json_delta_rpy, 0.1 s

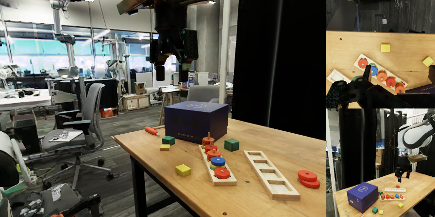R 380 24 238, -4 -1 -100, 11 99 -1, 82. Camera 73 -311 269, 63 75 -20, 76 -65 -3

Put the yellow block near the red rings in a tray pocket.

{"arm": {"position": {"x": 2.0, "y": -0.9, "z": -7.5}, "grip": 0.66}}
